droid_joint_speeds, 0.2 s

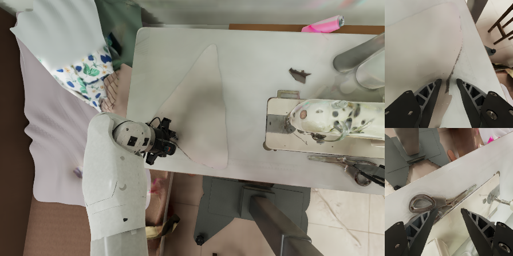R joints -76 -42 54 -125 -45 -12 72, 338 -91 46, 26 36 -90, 43 79 44, 51. L joints 21 -24 1 -45 -15 -44 -76, 372 500 14, -9 -32 -94, -95 31 -1, 32. Camera 380 379 599, 9 9 -99, 7 -99 -9

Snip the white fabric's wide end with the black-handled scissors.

[0.00, 0.00, 0.00, 0.00, 0.00, 0.00, 0.00, 0.39, -0.01, 0.00, 0.00, 0.00, 0.00, 0.00, -0.02, 0.61]
